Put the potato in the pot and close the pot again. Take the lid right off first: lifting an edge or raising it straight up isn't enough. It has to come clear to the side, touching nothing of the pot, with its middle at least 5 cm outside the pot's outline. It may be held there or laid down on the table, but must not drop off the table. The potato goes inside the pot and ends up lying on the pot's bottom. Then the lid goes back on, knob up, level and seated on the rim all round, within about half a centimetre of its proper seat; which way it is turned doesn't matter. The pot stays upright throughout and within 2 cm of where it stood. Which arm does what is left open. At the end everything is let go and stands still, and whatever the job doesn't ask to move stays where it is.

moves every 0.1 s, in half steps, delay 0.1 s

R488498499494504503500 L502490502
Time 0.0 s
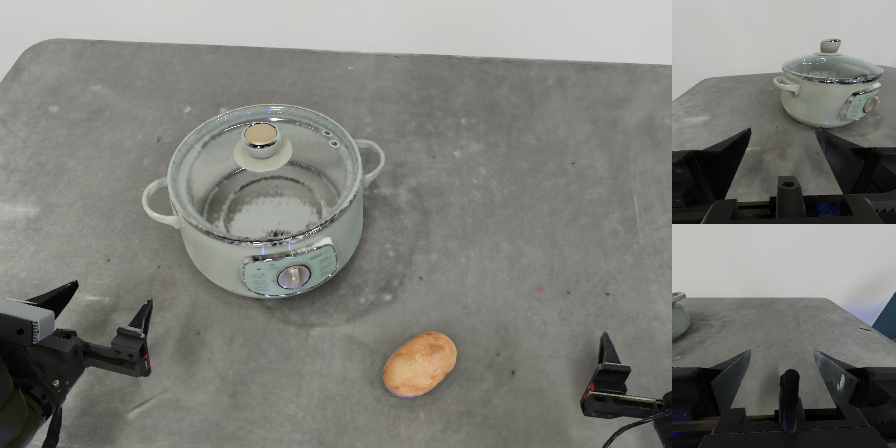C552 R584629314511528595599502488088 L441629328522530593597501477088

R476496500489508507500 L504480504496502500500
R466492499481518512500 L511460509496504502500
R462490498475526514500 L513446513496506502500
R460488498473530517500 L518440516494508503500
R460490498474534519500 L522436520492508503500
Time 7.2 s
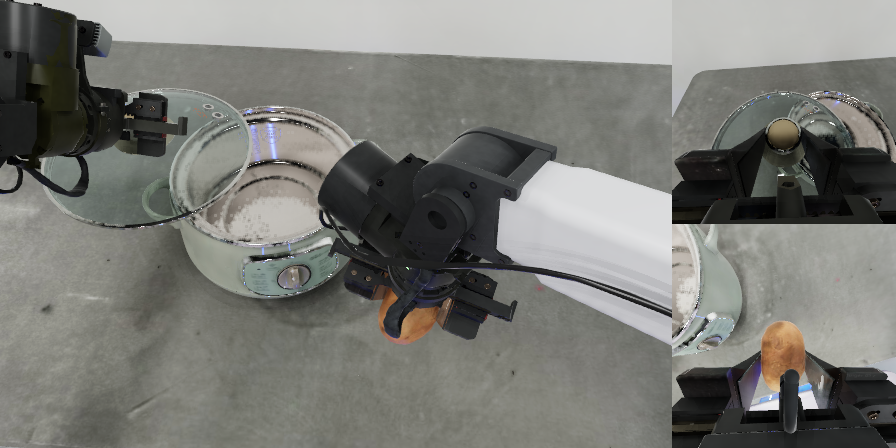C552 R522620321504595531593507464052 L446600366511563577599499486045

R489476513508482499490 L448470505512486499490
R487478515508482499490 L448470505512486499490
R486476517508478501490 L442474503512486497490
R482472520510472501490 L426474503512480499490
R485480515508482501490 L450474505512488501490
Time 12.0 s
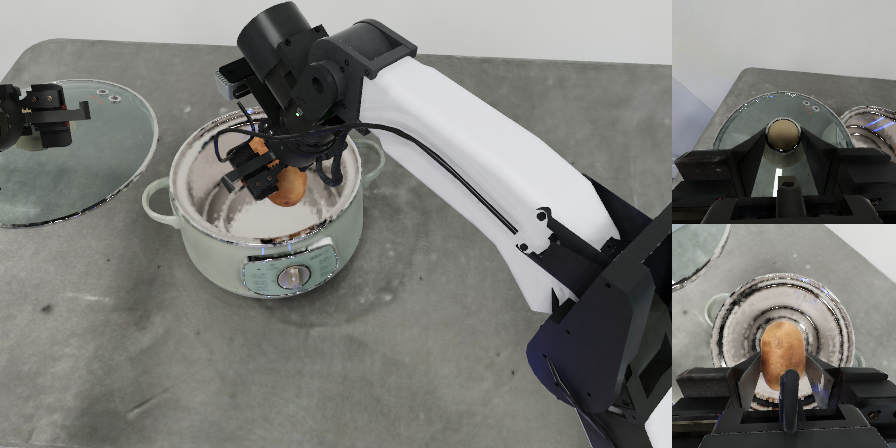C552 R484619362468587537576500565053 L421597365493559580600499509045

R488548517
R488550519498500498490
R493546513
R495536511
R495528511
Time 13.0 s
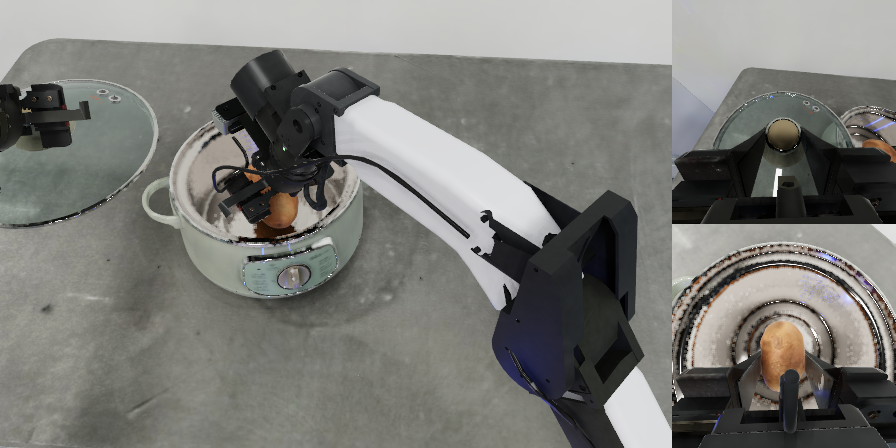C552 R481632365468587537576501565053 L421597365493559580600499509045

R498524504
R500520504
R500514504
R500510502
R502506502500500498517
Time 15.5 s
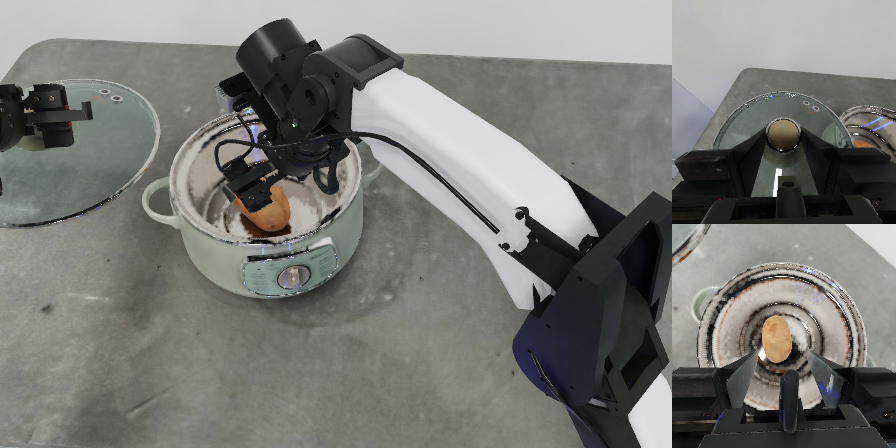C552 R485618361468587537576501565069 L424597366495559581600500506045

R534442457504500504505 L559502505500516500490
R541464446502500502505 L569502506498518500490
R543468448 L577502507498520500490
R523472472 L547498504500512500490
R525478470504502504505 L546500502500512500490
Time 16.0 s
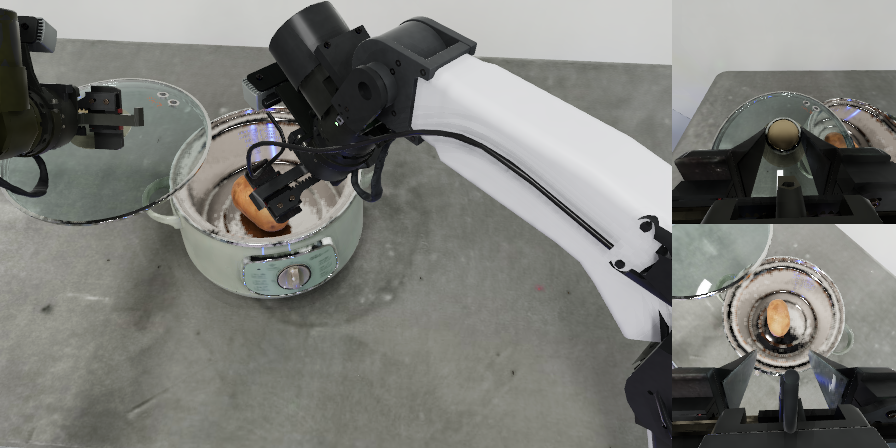C552 R494609350467587537576501566073 L439597367508560580600499491045

R536486456504502502505 L557500505500514502490
R545480446 L577500507500520500490
R527476469504502504500 L555500505500514498490
R527480467 L551498505500512500490
R538486456 L559498507500514502490
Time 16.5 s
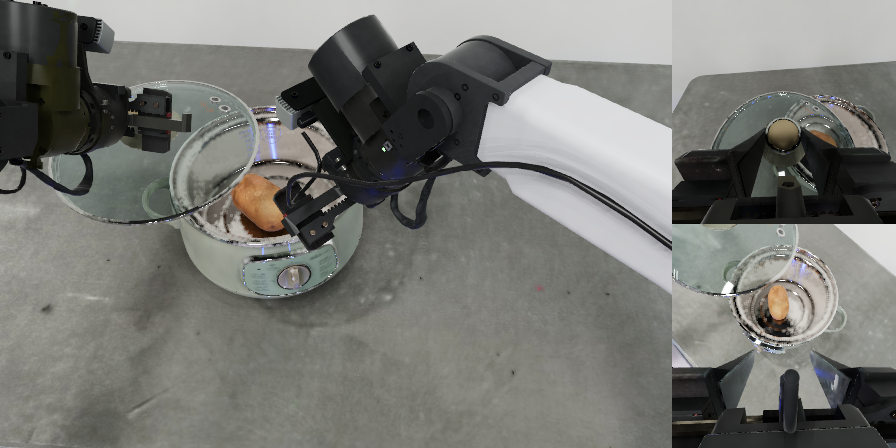C552 R502608340467587537576500565077 L452598367516560578598499480045

R547480445 L577500507500520500490
R529480467 L555500503500516500490
R527484465504500504509 L553498505500514500490
R536488454502500502509 L561498506502516502490
R545480446502502502505 L577500505500520500490
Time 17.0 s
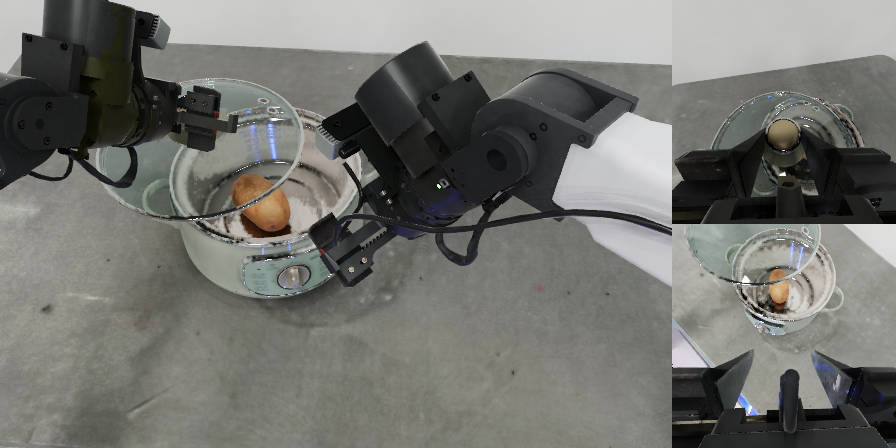C552 R512606329467587537575500566085 L467598369526561575595499468045

R531484465 L553502503500516500490
R531488465 L551510503500514500490
R536490458 L557520507500516502490
R529486467 L549518506500514502490
R513490487 L524524500502508500490
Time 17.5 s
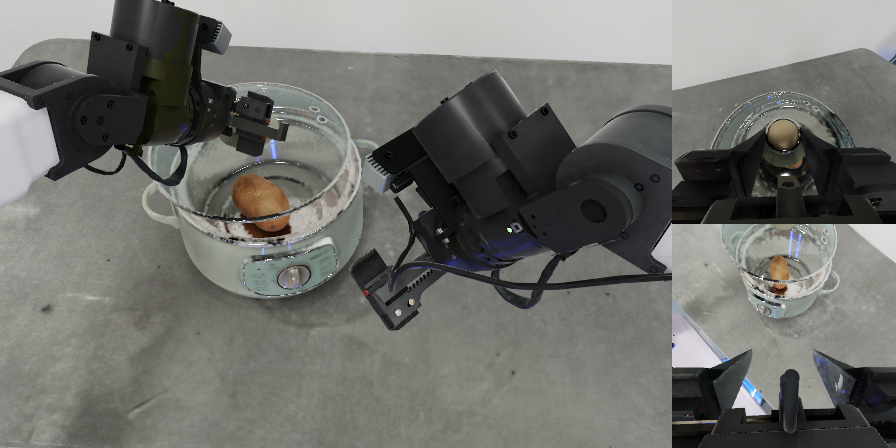C552 R520603320467586538576500565085 L481602369535562570590498456045

R504496498 L504530502
R502494498 L498536502
R502492498 L498534500
R502492498 L498528502
R502492500 L498526502
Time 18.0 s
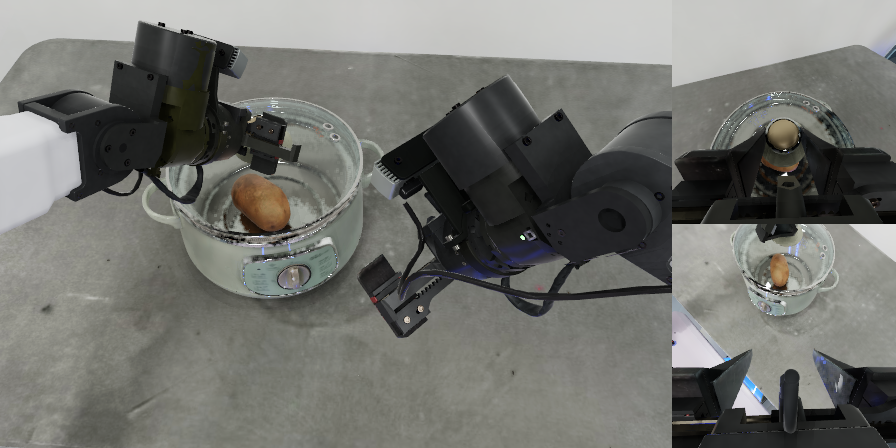C552 R520604320467586538576500565085 L482607369537561571589498455045

R500494500 L498518500
L498512500
L498506500500500502522
L498506500500500502522
L496512496496502502517
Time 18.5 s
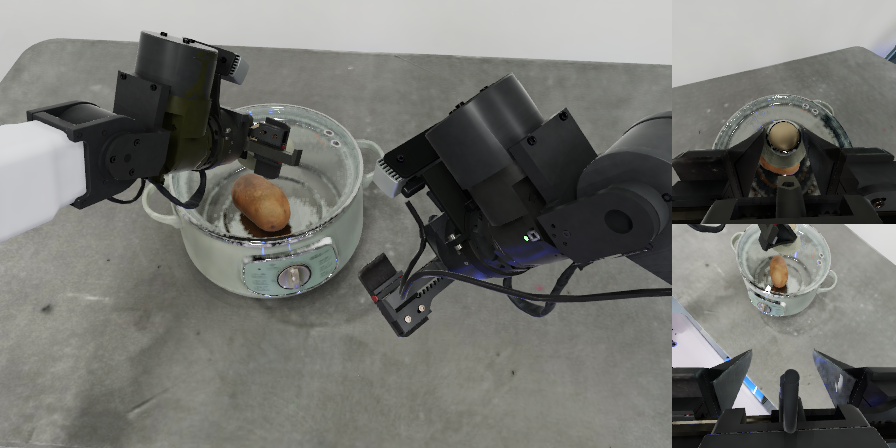C552 R520603319467586539576500565085 L483604371538556574590498456063

L491538487489502507500
L491538487489500507500
L495528490490500505500
L497514494494500505500
L495494484498500502505
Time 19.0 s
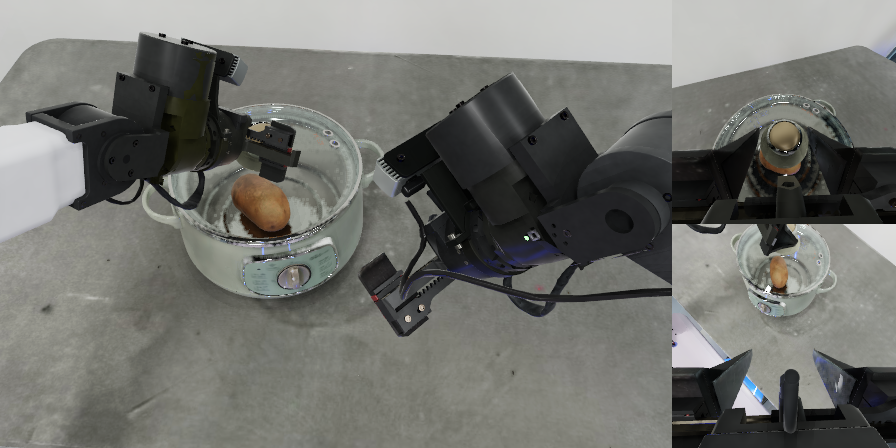C552 R520603320467586539576500565085 L482609370536561571590499456065

L490476477500500500505
L482458461500500500509
L476454454500500500507
L476450454498500500511
L480456462498500500508
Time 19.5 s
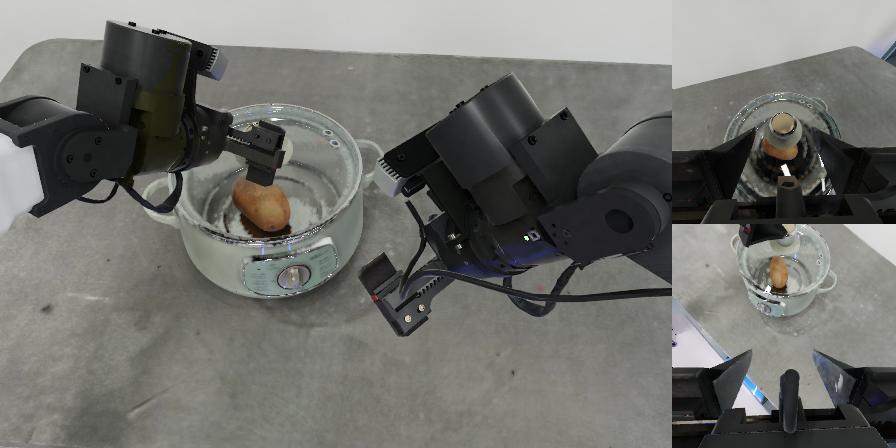C552 R520603320467586539576500565085 L478600362537560571589499455079

L485464469
L490470475
L495480484
L495482486
L493482489
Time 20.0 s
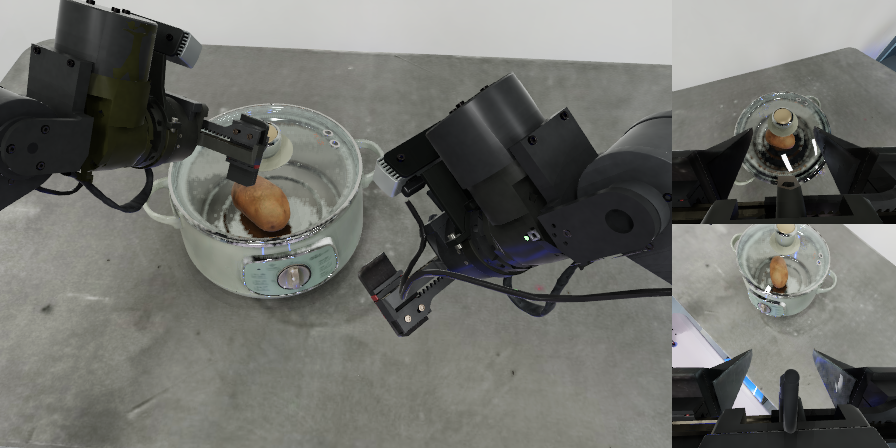C552 R520603320467586539576500565085 L475594357537561570589499454083

L493478489
L495480490
L495482490
L495482490
L495484490502498498505
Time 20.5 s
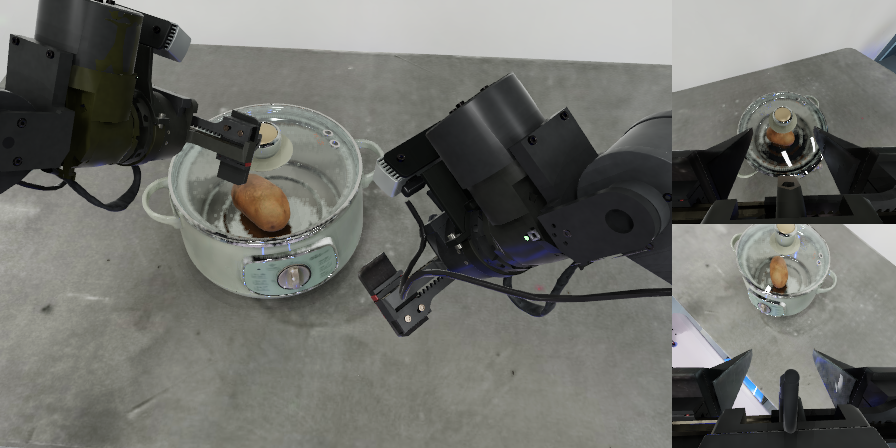C552 R520603320467586539576500565085 L474591354537561570589499454083

L497488494
L500492498
L500494498
L500496498
L500496500
L500494500
L500494500
L500496500
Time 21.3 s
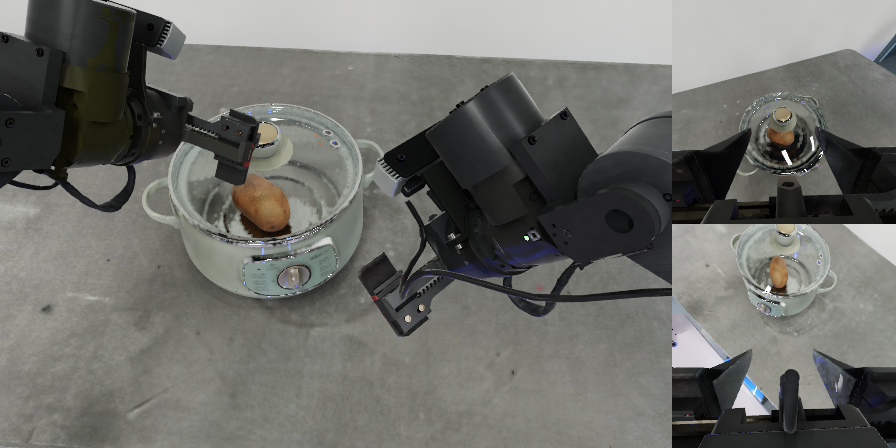C552 R520603320467586539576500565085 L474590354536560571589499455087

hold
hold
hold
hold
hold
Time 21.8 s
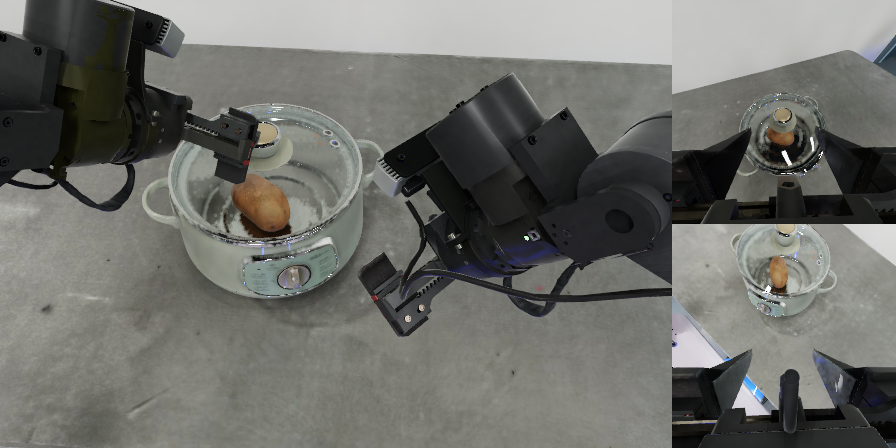C552 R520603320467586539576500565085 L474589354536560571589499455087

hold
hold
hold
hold
hold
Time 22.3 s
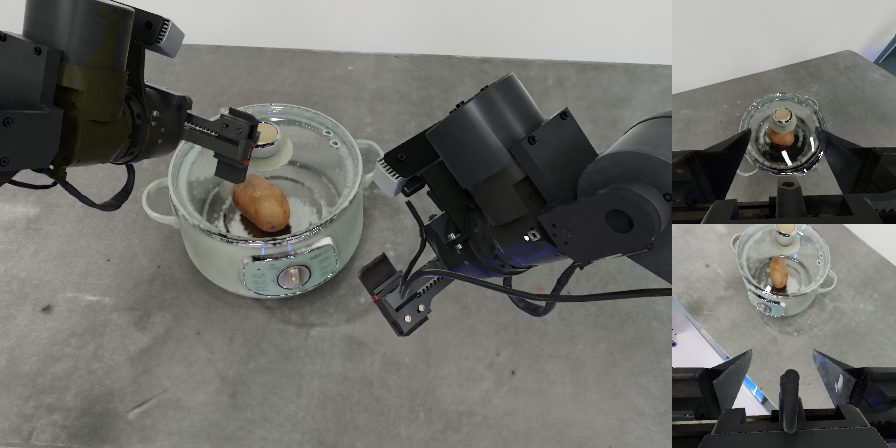C552 R520603320467586539576500565085 L474589354537560571589499455087

hold
hold
hold
hold
hold
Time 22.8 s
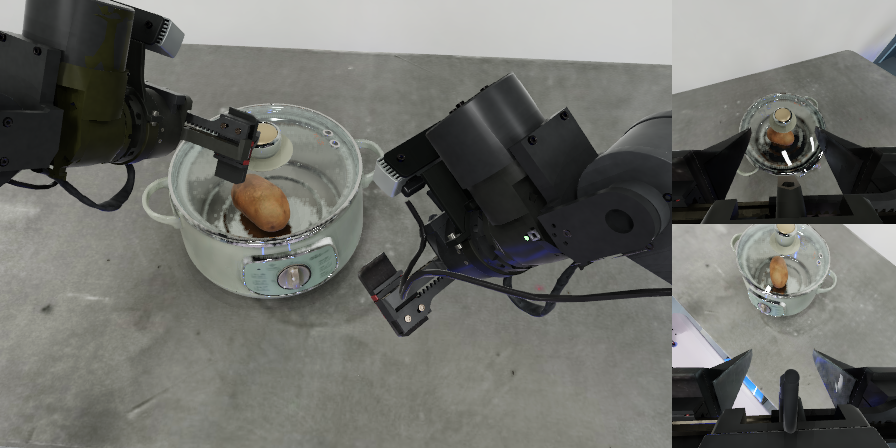C552 R520603320467586539576500565085 L474589354537560571589499455087

done
